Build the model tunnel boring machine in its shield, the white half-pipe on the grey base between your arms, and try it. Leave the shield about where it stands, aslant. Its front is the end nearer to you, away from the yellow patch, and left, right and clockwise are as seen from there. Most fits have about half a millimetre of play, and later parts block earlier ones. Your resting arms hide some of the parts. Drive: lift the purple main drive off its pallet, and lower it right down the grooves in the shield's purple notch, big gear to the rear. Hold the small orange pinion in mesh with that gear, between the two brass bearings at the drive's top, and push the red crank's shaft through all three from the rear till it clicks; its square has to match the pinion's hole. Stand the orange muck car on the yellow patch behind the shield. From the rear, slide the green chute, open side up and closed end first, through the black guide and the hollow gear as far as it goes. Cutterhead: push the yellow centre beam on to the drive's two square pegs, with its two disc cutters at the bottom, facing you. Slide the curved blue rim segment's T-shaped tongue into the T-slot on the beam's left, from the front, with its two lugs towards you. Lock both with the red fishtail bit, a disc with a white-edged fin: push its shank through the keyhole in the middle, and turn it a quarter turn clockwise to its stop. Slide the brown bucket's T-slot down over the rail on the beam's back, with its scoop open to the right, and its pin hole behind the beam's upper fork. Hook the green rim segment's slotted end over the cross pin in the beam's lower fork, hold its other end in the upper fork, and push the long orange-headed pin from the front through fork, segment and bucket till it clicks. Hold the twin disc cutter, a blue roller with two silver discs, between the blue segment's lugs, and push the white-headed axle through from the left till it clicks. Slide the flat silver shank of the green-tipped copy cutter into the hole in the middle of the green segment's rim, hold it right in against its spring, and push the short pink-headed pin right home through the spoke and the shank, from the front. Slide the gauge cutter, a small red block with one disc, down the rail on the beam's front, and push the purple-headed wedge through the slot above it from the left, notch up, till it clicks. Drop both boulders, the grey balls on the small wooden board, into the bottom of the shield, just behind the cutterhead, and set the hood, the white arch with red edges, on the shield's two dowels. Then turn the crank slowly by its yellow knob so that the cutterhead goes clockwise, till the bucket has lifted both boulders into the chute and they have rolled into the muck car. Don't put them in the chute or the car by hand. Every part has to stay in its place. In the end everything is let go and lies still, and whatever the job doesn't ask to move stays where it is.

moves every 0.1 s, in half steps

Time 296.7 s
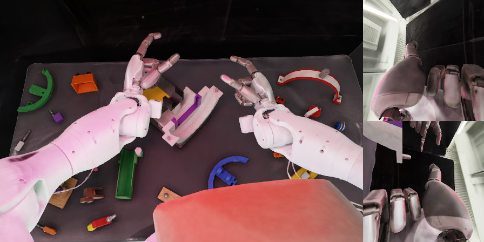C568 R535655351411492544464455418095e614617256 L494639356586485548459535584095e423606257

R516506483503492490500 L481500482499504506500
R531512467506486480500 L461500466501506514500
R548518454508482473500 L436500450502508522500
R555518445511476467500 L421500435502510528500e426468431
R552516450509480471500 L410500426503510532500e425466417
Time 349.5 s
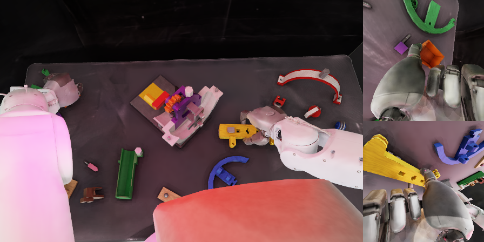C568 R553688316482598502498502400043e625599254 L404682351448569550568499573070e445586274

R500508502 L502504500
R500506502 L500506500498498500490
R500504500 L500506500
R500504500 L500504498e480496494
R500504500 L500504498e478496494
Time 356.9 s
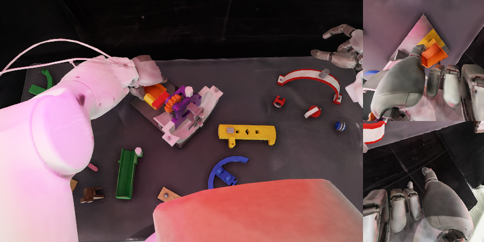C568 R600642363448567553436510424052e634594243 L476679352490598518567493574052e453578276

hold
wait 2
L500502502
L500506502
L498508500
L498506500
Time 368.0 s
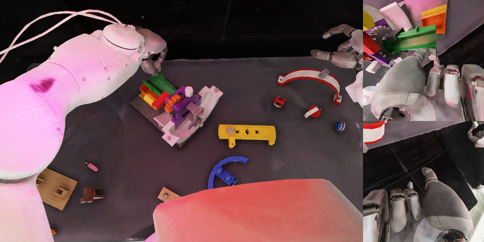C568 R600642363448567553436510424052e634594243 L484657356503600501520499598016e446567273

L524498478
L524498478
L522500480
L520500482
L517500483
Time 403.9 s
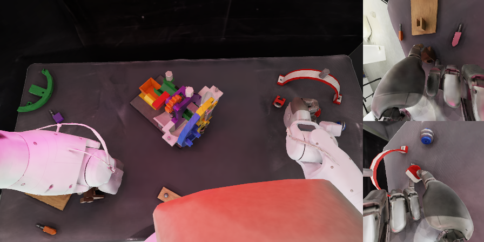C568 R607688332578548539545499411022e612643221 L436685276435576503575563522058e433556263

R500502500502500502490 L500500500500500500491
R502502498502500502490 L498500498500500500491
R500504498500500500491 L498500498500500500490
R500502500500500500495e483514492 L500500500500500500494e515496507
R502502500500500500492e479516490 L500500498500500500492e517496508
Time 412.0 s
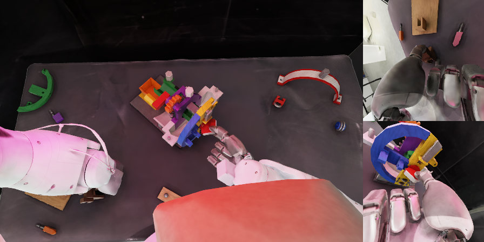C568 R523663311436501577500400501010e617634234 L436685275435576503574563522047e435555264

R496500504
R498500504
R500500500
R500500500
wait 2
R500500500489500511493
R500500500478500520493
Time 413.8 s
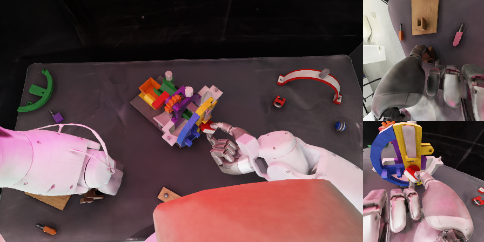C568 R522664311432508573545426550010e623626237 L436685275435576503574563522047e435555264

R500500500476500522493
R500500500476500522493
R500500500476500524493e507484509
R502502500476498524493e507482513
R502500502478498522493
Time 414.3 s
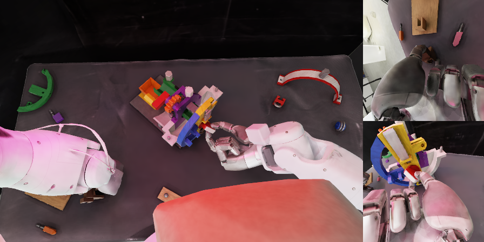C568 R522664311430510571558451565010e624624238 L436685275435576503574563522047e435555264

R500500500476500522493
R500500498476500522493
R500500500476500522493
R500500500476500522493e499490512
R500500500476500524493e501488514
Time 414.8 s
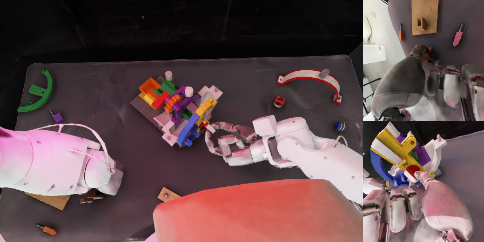C568 R522664311428510568566481573010e623624240 L436685275435576503574563522047e435555264

R500500500476500522493
R500500500476500522493
R500500500476498524493
R500500500476500524493
R498500500487500513493
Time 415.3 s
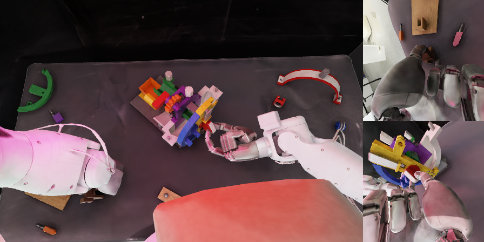C568 R522664311425509566566510574010e621625241 L436685275435576503574563522047e435555264

Re501492508
Re503490506
hold
hold
hold
R502500500500500500514 L504480502500498498490
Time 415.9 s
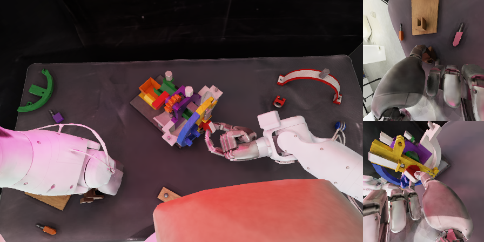C568 R522664311425509565566511574010e621624242 L436684275435576503575563522047e435554263

L507458507
R502498498500500500512 L528440523503492494490
R504496498500500500505 L549428536507484489490
R513482493 L564422548509482485490
R521470486 L574418553510480483490
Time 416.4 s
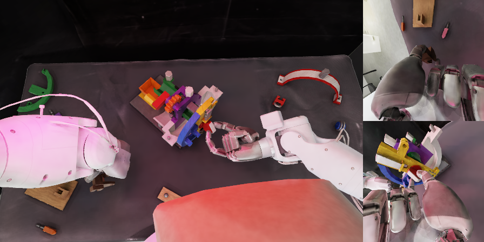C568 R524661310425509565566511574021e623622241 L448666283443582499577554534047e433543256

R529466488511500491500e533462489 L576418555510478481490
R531462491519498486500e535456489 L576420555510478481490
R528464502534496479500 L578422555512478481490
R523474510545496472500 L580422555512480481490
R521476518549496470500 L578426555510480479490
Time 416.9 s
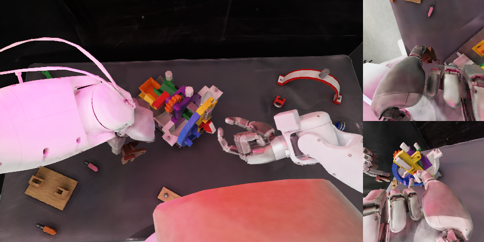C568 R530653310424504565563476574021e630614238 L470645298461592497576534555047e433536249

R518478520553494468500 L579426557510478479490
R514482523555494467500 L579430559510478479490
R512486525555492467500 L579436559510480479490
R510486529557492467500 L569450556510482483490
R509488531561492465500 L562462552507482485490
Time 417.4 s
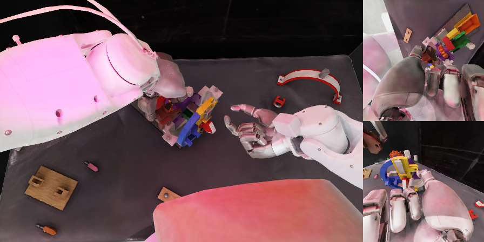C568 R534648317420495559541424550021e632609239 L491628313480598500569514571047e436536251

R506490529559490467500e501480514 L562476554507482485490
R504490528555490467500e499480516 L565484558509482487490
R502490528553490468500 L560502551507484489490
R498490528551490472500 L554516545507486491490
R498490528551490472500 L536528527505492494490
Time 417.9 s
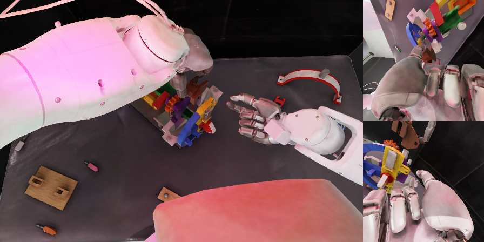C568 R534646325412492548511401504021e631606243 L506628326491599505558502581047e443540259

R498490528553490470500 L519536512
R495490532557490467500 L505528506
R493488534561488465500 L500518502
R491488533561488465500 L500508500
R489488535561488463500
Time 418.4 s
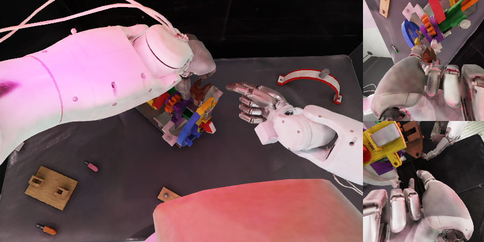C568 R533643334406499535482416449021e628605248 L508633327491599505558501582047e445543262

R487488533564486461500
R487488533563486463500
R483488531561486463500
R481488529561486463500
R479486528561486463500
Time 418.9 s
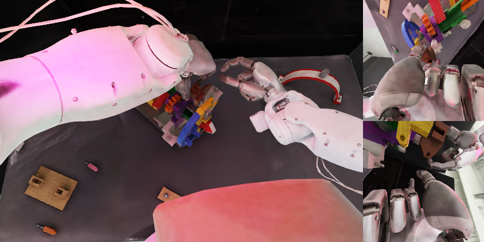C568 R529640342405516526471470409021e622604256 L508633327491599505558501582047e445543262

R477486528561486463500
R476484526563486463500
R476482524563486463500
R474480522563484463500
R470480519561484463500
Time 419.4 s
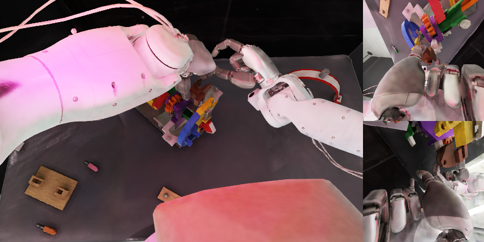C568 R522636349410533528485536408021e613600264 L508633327491599505558501582047e445543262

R467478515561484463500
R465474511561482463500
R469476509553484468500
R471478508546486474500e477498514
R478484504534490481500e485508507
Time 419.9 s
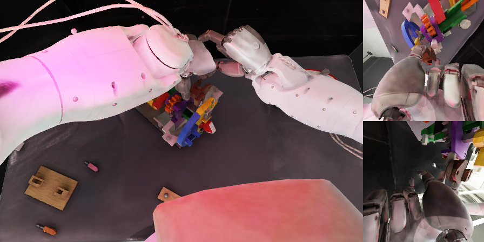C568 R514630352417544535515577438021e605596270 L508633327491599505558501582047e445543262

R484490503523494488500
R492494501513496493500
hold
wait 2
L500504500
L502506500
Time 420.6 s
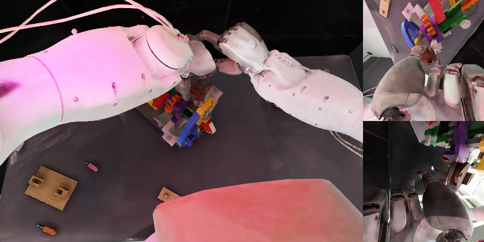C568 R512629352418545536519581444021e604596271 L508634327491599505558501582047e445543262

L502506498
L500504500
L500506500
L500508500
L500506500
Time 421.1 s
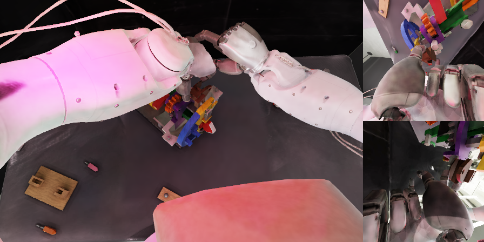C568 R512629352418545536519581444021e604596271 L508635327491599505558501582047e446544263

L502506498
L502506498
L502504498
L500504500
L500508500
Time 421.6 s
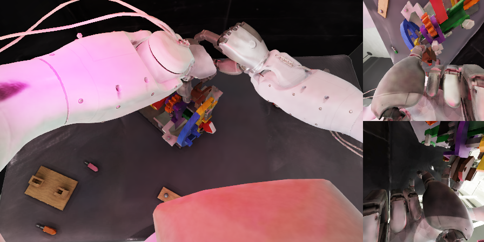C568 R512629352418545536520581444021e604596271 L509636327491599505558501582047e446544263

L500508500
L500506500
L500508500
L500508500
L500508500
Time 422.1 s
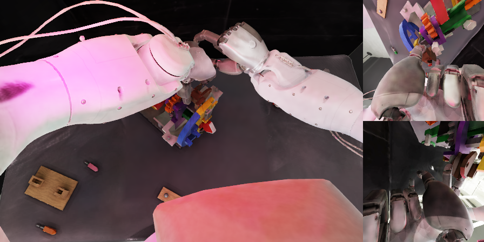C568 R512629352418545536520581444021e604596271 L509638327491599505558501582047e446545264

L500508500
L500506500
L500506500
L500508500
L500506500
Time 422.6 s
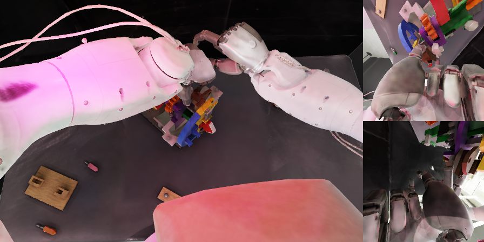C568 R512629352418545536520581444021e604596271 L509640327491599505558501582047e446546264

L500506500
L500506500
L500506500
L500508500
L500508500
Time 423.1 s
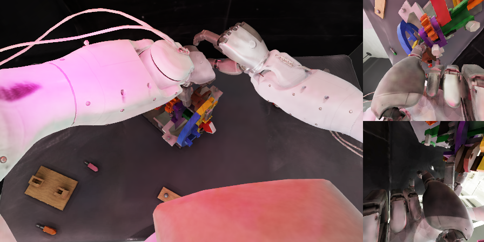C568 R512629352418545536520581444021e604596271 L509642327491599505558501582047e447547265

L500508500
L500508500
L500506500
L500504500
L500506500
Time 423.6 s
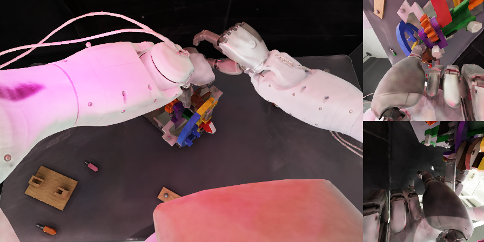C568 R512629352418545536520581444021e604596271 L509643327491599505558501582047e447548265

L500508500
L500506500
L500506500
L500506502
L498508500
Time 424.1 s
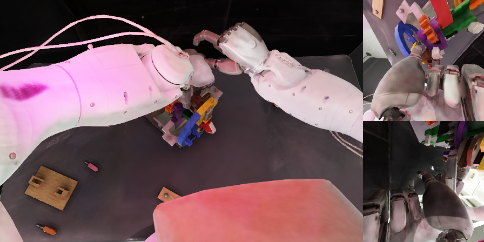C568 R512629352418545536520581444021e604596271 L509645327491599505558501582047e447548266

L500506500
L500504500
L500506500
L500506500
L500506500
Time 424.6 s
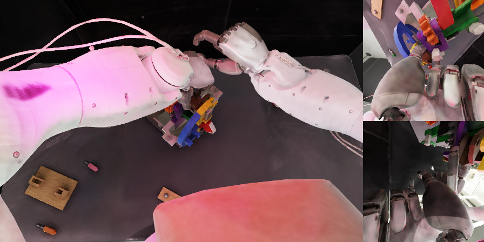C568 R512629352418545536520581444021e604596271 L509646327491599505558501582047e447549267

L500506500
hold
L500500500
hold
L500500500
L498498498
L498496498
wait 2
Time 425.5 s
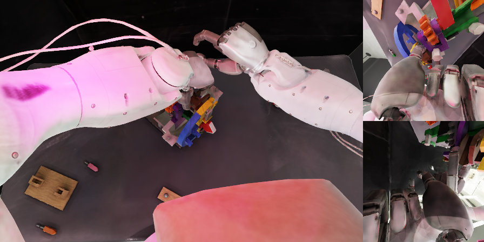C568 R512629352418545536520581444021e604596271 L508646327491599505558501582047e447549266

hold
hold
L498500500500500500514
L498500500500500500505
L498500500500500500511
L496500500500500500509
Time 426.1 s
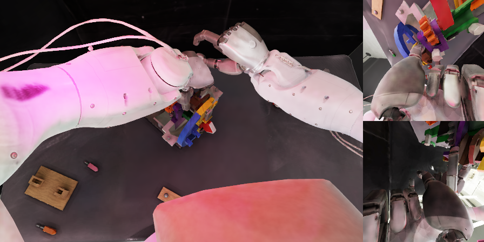C568 R512629352418545536520581444021e604596271 L508646327491599505558501582055e447548266

L498480500500500500505
L502462500
L484452501500494498500
L464450501500488498500
L443464505500484496500
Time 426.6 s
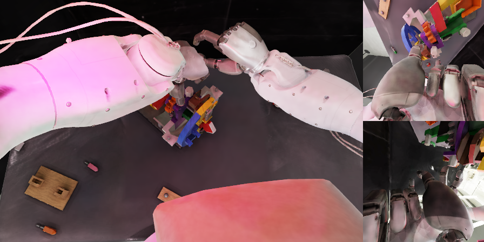C568 R512629352418545536520581444021e604596271 L503636327492600504553501585058e442544261

L431482508500480496500
L417496511500474496500
L409504512500472496500
L400514513501470494495
L396522515501466494495
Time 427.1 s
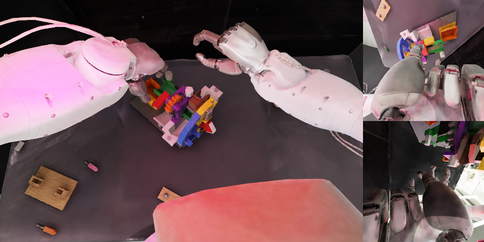C568 R512629352418545536520581444021e604596271 L479637330495600503530499595057e429545254

L392532517503464494490
L390538517505464494492
L386544516504464496490
L386548516504464496492
L388552514505462494484
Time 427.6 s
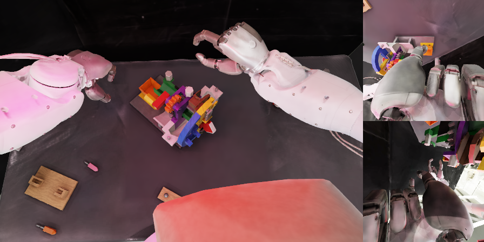C568 R512629352418545536520581444021e604596271 L449648334498600505496494600035e418553250

L389554512505462494487
L387554512504462496495
L387554512506462499500
L389554512508464499500
L391556511508464499500
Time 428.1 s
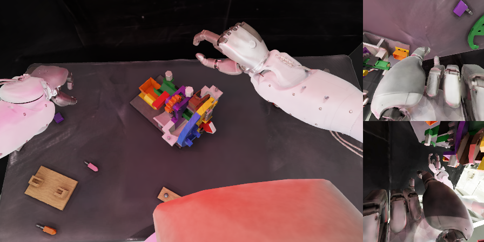C568 R512629352418545536520581444021e604596271 L419663338498599511461489592025e413565249

L389556510508462499500
L391558509508464499500
L393562509510464499500
L397564509510464501500
L411562508508470501500
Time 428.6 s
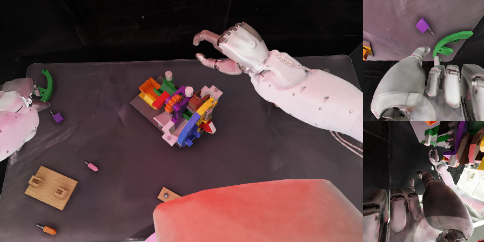C568 R512629352418545536520581444021e604596271 L390678341494598519433482571025e413581253

L431560508508478501500
L457552508506486501500
L477544508502494500500
L492524503
L500508498
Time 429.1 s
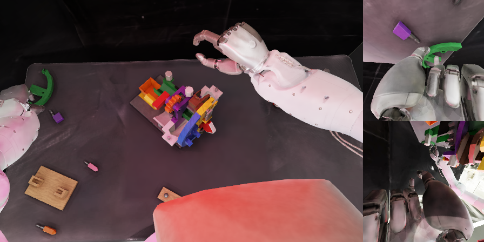C568 R512629352418545536520581444021e604596271 L381688343492597522426479564025e418594257

hold
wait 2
L500502502
L500506502
L500508502
L500508502
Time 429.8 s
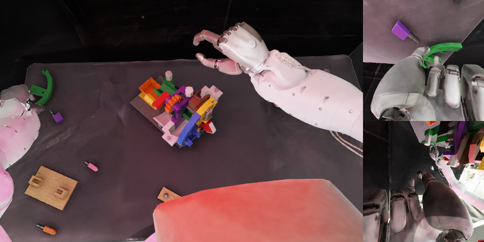C568 R512629352418545536520581444022e604596271 L381689344492597522426479564025e419596257

L500506500
L500506500
L500508502
L502510502
L500508502
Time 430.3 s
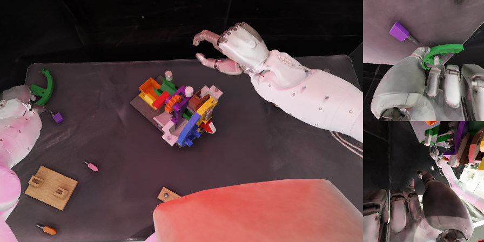C568 R512629352418545536520581444022e604596271 L381691344492597522426479564025e420598257

L500506500
L500506500
L500506502502498498500
L502506502
L500504500
